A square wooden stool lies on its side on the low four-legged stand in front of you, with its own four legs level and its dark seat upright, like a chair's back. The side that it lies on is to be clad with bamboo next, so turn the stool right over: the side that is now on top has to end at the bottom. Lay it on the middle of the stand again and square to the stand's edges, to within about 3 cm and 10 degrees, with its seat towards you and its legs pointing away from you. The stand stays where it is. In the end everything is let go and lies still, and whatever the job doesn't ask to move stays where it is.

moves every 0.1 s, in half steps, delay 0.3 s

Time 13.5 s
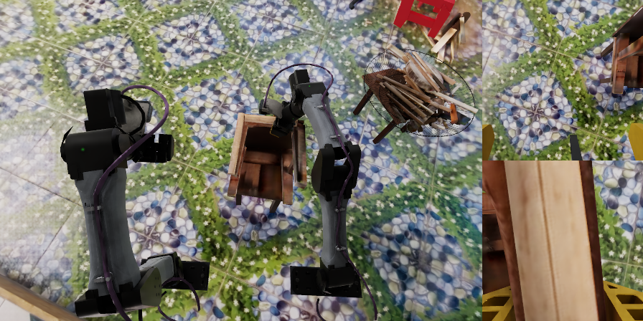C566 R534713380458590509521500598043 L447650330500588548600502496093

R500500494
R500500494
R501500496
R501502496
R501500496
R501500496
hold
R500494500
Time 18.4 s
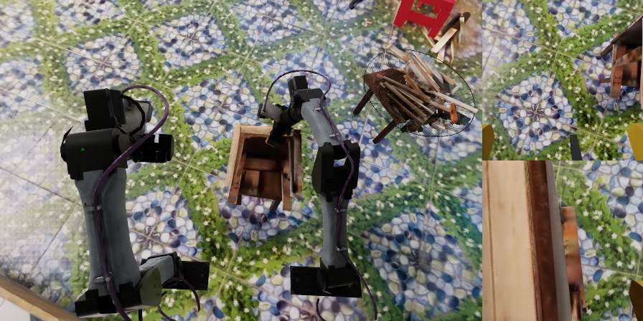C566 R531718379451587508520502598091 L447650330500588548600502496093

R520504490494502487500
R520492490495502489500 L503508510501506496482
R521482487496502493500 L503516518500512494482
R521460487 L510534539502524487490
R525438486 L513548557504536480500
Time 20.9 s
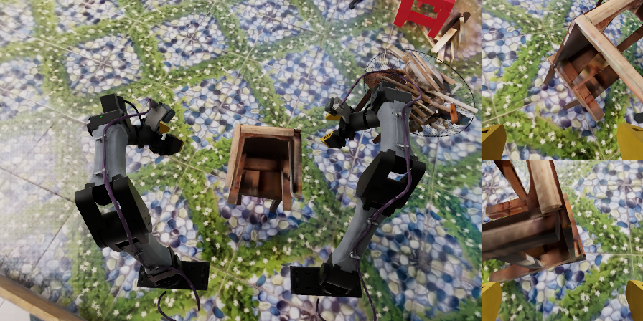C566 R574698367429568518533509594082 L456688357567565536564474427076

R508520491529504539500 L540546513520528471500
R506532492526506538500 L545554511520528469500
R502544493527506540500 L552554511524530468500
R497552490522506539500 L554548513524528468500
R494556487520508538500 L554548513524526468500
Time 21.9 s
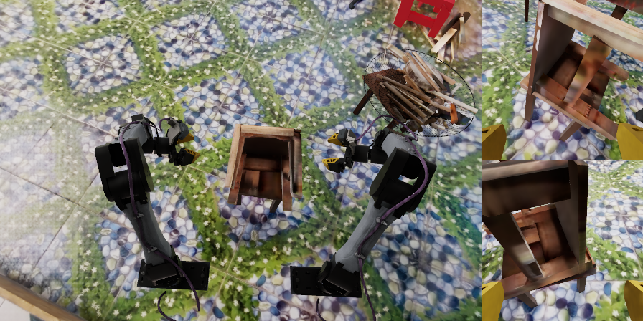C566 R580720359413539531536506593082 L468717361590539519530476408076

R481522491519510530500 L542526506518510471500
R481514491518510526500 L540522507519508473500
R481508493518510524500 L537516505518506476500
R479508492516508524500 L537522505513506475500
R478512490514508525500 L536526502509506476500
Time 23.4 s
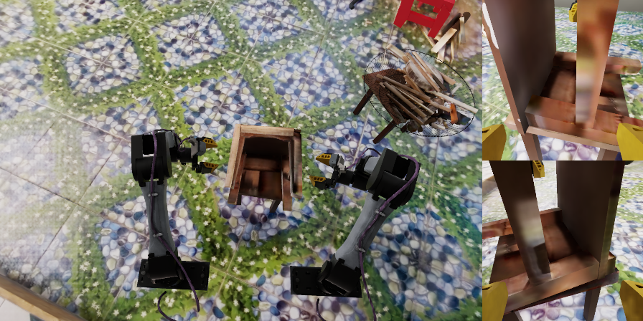C566 R574740352409518538539503592076 L484739363598517508508500400076

R484482496503506518500 L508492498490496486500
R485480498503504516500 L509490495486496488500
R487480498501504516500 L508490491485496486500
R487480498499504517500 L508490491486496488500
R487482498499504517500 L508494491486498490500
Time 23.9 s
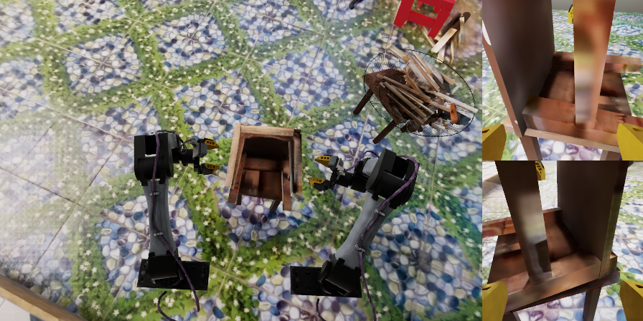C566 R573741352410516539540501592077 L485740363599515507507502400076

R491486497498504513500 L507498489487498491500
R494490495497502509500 L505500490488500495500
R498494499497502505500 L501500496493500498500
R501496502
hold
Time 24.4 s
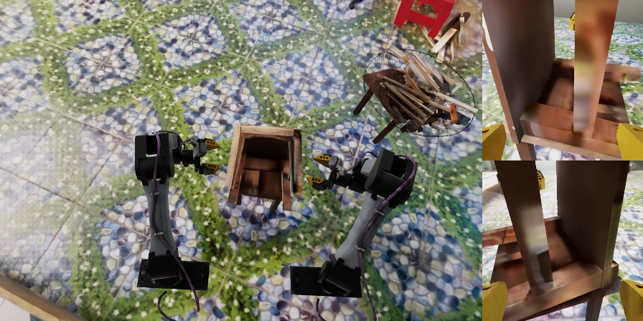C566 R572739352409511541541503591077 L486739362599511508509498400076

L497498505
L497498505
hold
hold
hold
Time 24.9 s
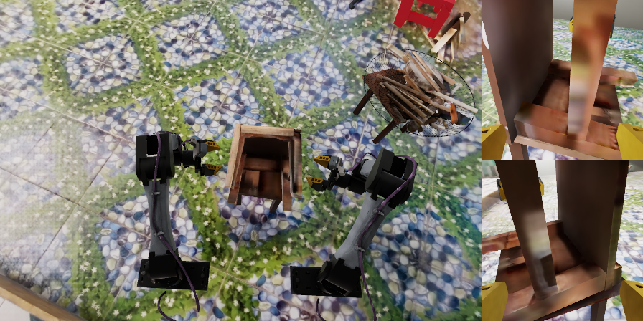C566 R571738351409509541542505591076 L486739361599510508509494401076

hold
hold
hold
hold
R499498498503498497500 L500510494501502504500
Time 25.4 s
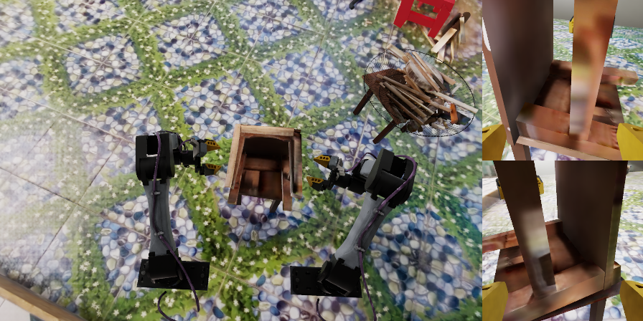C566 R571739351409509541542505591076 L486739362599510508508495400076

R496498495505498494500 L502518487502502506500
R478500496508492491500 L517526480506508506500
R457502496512486490500 L532532476511512507500
R439498506514478490500 L554524477512516505500
R428496511512476492500 L573522478511520501500
R433496512511478495500 L575518479508520500500
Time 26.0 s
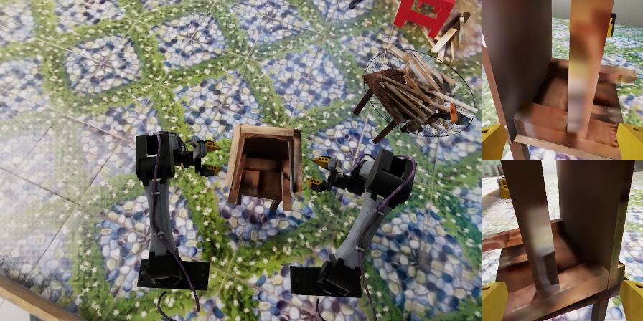C566 R568740350409509539540504592076 L487740361599511507507496400076

R440496514511480496500 L571512485507518496500
R453496517510484499500 L556506493509514495500
R461496516508488500500 L546498501508510493500
R478500509504494501500 L527494500506504494500
R490504503 L515494500503500495500
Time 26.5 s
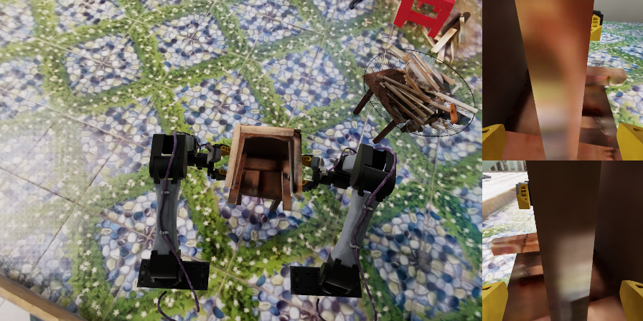C566 R554740350404509526526500597076 L500742356599511494494500400076

R501504504501500502495 L504496501501498496495
R505502503499502502495 L502496501503498495495
R505502503499502502490 L503494503503498495490
R505502503499502502490 L502494501503498495490
R505502503499502502490 L502496501503500497490
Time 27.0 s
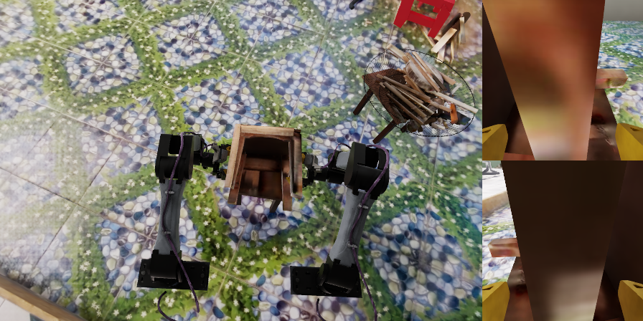C566 R550739351403510521521496598073 L505743356599510491491502400073

R502502501499502502490 L502496499501500498490
R502502501499500502490 L502496501502500499490
R500504500499500502490 L502496501502500499490
R501504498499500502490 L502498499502500499490
R498500494496500501490 L502496499500500500490
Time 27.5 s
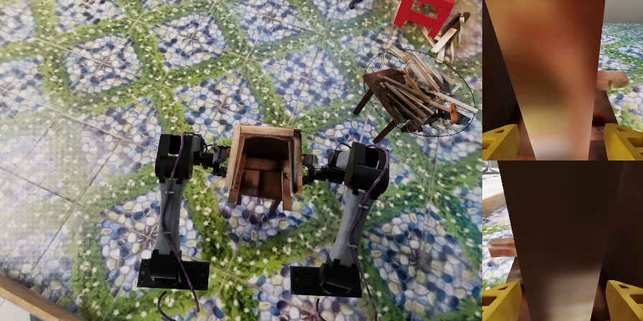C566 R550739352403509521521496598054 L505743356599508492492503400055

R499500496498500501490 L502494501500500500490
R499500498500500500490 L501494502500500500490
R499500498500500500490 L501492504502500501490
R499500498500500500490 L499492504502500501490
R500500500500500500490 L499492504502500501490
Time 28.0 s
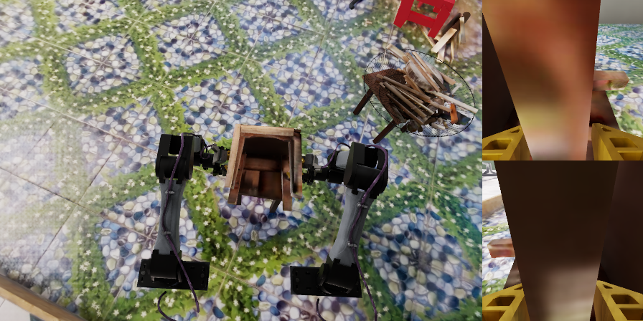C566 R550740352403509521521497598033 L505743356599508492492502400035

R500500500500500500495 L499490504502502501490
R500500500500500500495 L499490504504502501495
R499500498500500500495 L499490504504502501495
R500490500500500500505 L499482504506500498495
R501482502 L499476504505500496505
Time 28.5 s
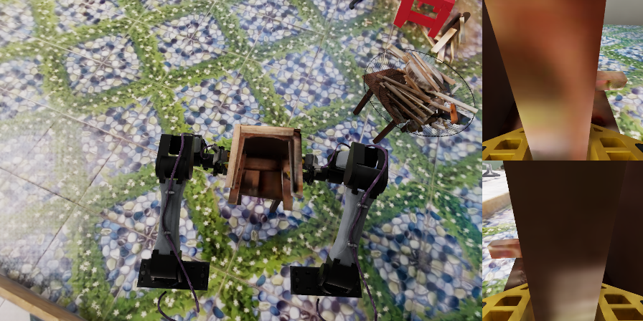C566 R550740352403509521521497598030 L505743356599509492492500400028

R501462502 L500456506505498496500
R501442502 L500436506505498496500
R501432504 L502428508505498496500
R502422508 L502422512506498494500
R505426515 L503432518510496491500
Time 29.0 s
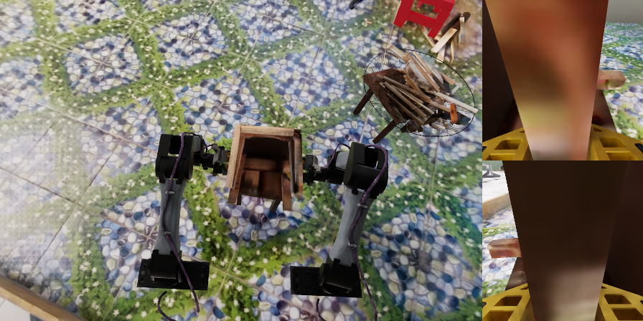C566 R550740351403508521521497598030 L505743355599510491491500400028

R503434518507502502500 L503442518509496489500
R503442516505502503500 L503452516509496487500
R503448516507502502500 L503456518510496486500
R503446518507502502500 L503456518510496486500
R504446520509502501500 L504456520512496486500
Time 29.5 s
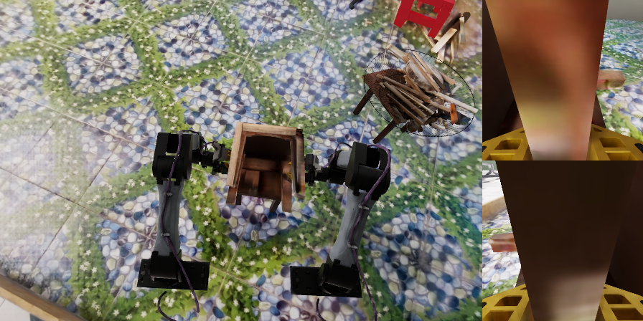C566 R550737349403510520520499598030 L505738354599513489490498401028

R505448522509502501500 L505458522513496488500
R503456518507504504500 L504464520511496488500
R502470512504504507500 L503474516508496491500
R502482508500504508500 L501484510504496493500
R502492506499504509500 L500492508502496493500
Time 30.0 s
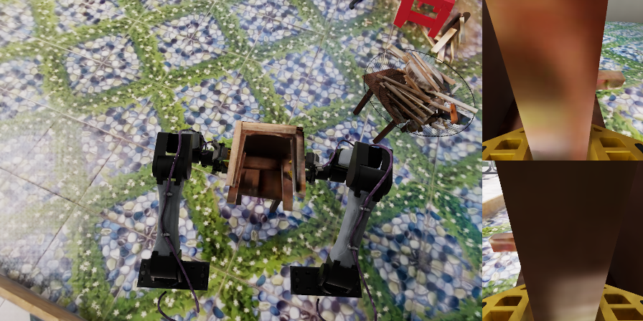C566 R550733350403512520519497598030 L505735355599511490490500401028

R502492506499504509500 L500494508502496493500
R502492506500504508500 L500494508502496493500
R501492504500504508500 L500494506502496493500
R501492504500502508500 L500492506502498493500
R501492502500502508500 L501492504502498493500
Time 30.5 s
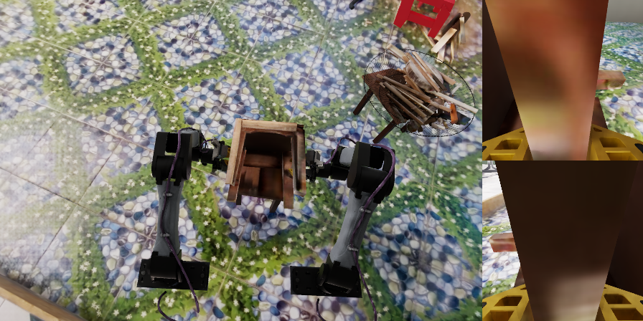C566 R550731351403512520520496598030 L505733356599511490490501401028

R501490502499502509500 L501492502502498493500
R501492502499502509500 L499492504502498493500
R498494501499504509500 L499492502500498494500
R498494501499504511500 L501494504
R500496500499504511500 L501496502
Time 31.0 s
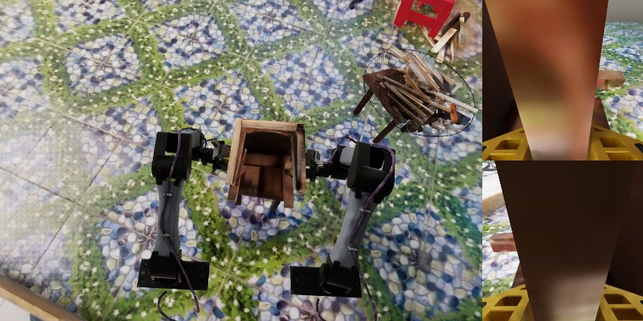C566 R550731351403513520519495598030 L505733356599511490490502401028

R500496500499504509500 L501498502502498493500
R498496501500504508500 L501498502502496493500
R500498500500504508500 L501500502502496493500
R500498500500502508500 L502500501502496493500
R499494502500502506500 L502498501501496491500
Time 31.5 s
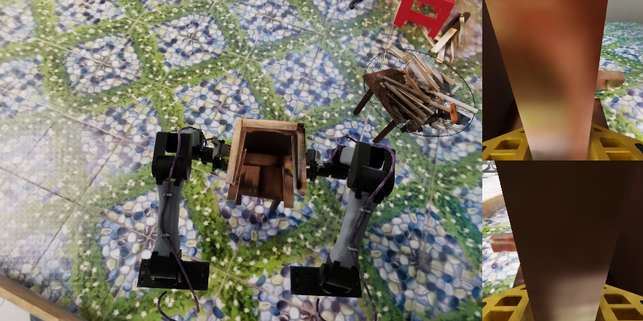C566 R550730351403512520520496598030 L505732356599511490490501401028

R499492502498502507500 L501496504500496492500
R500476506490504509500 L500480506492496494500
R500462506485504511500 L502468508486496494500
R500448506471504513500 L502452508471494494500
R500432506457506515500 L502436506459494496500
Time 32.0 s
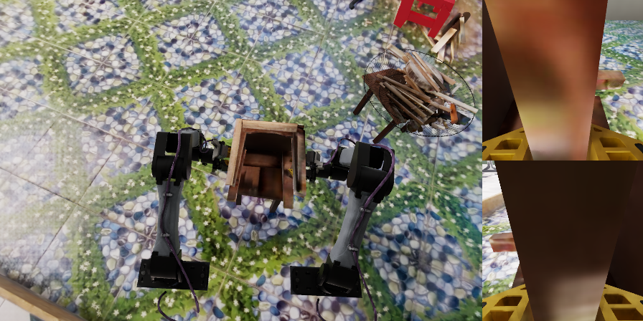C566 R550731351403511520520495598030 L505734356599512490490502401028

R500422506447506518500 L502426508447492497500
R499412509441506520500 L504418511443492497500
R500412513441506520500 L503416516441490497500
R499416511439508521500 L501422518439490498500
R499424509437508521500 L501428518439490498500
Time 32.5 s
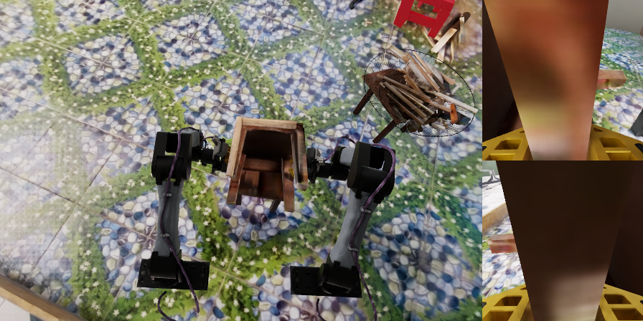C566 R550730350403512519521513597030 L505732355599512489491484402028

R499428509437508521500 L504432520438490496500
R499432509437508521500 L503434522439490498500
R499436509437508521500 L503436524439490498500
R498440507437508521500 L503438524439490498500
R496444507436508522500 L503442524437490498500
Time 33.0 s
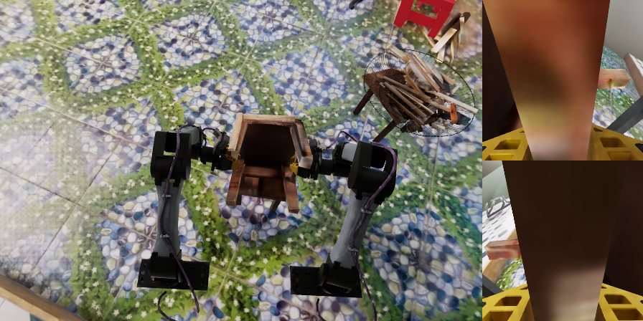C566 R550725351402512518522546586030 L505728354598512488495451413028

R495446506436508522500 L501446525437488498500
R495450506434508522500 L501450523434488497500
R495452504432506523500 L500454521432488498500
R493454504432506523500 L499454523432488498500
R492460502430508524500 L498460521430486498500
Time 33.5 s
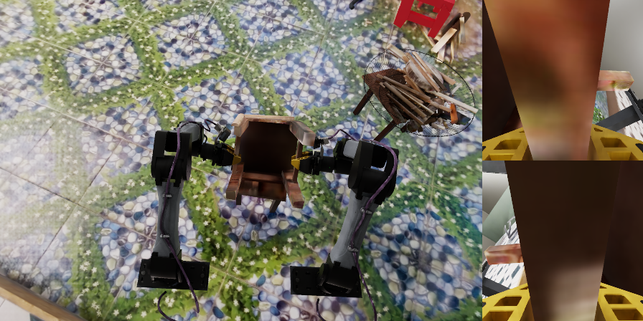C566 R551722352402512518521573565030 L506724355598512486500426433029

R491466497425508523500 L497468518427486499500
R491468499425508523500 L496474516425486500500
R491466499425508523500 L496474514425488502500
R492466502425508523500 L496474514426490504500
R493464504427508522500 L496476514426490504500
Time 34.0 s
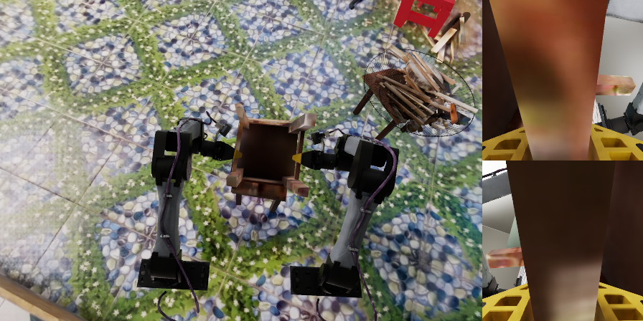C566 R551719354402511517517592535030 L506720356599510487504407464029

R494462506427508522500 L496476514426490504500
R494462506427508522500 L495480510426492506500
R494462506427508520500 L494482508425492506500
R494460506427508520500 L494482508425494508500
R494462508427508520500 L494484506423494509500
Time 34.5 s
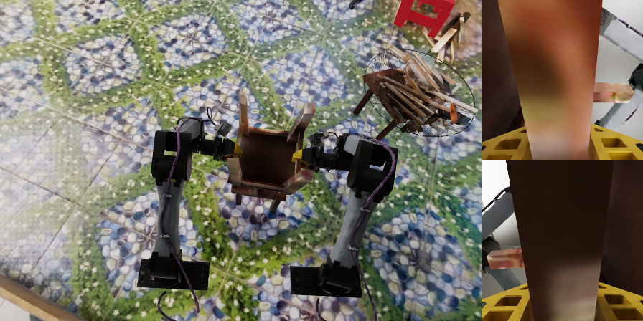C566 R551719354402511516511599503030 L506718357599508488507400495029

R494460508427508520500 L493484504423496509500
R492462509425510521500 L492486502422496511500
R492462509425510521500 L492488500422496511500
R492464509424510519500 L491490499420496512500
R495462510426510518500 L493488498422498511500
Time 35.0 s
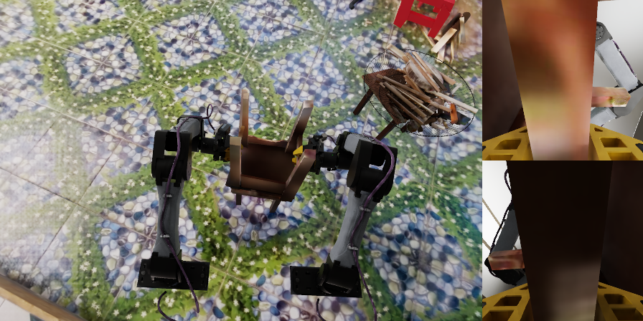C566 R551717354402511515505594466030 L507716358599506489509406532029

R495460512428510518500 L493486498422498511500
R495458512428510518500 L495484497424498511500
R498460513428510518500 L498486499421498509500
R498460513426508516500 L498488499419496510500
R498462513424508517500 L498490499417496511500
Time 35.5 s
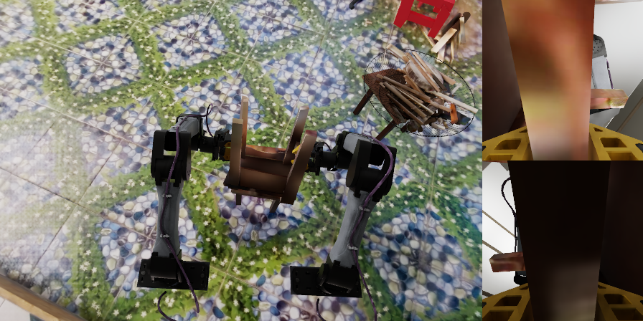C566 R550717354402511514500578437030 L506715359599506489512421560029

R499468509421508516500 L496494495415496509500
R497478505421508516500 L498500492416498511500
R497486505421508516500 L497502490416500513500
R497498505421506516500 L496514493414500512500
R497510505419506514500 L496524493414500512500
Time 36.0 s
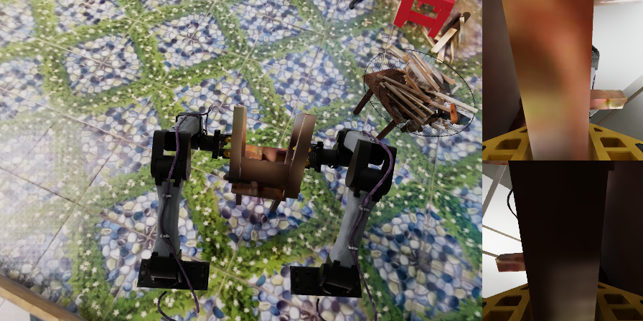C566 R550715355401511513494550414030 L506714360599505490511448585028

R497532503429504513500 L497546490424500511500
R497544497439502512500 L498560486434500510500
R496540495453502510500 L496556487448502508500
R498532492462500507500 L496554489460502506500
R498520492468500506500 L497546490466502504500
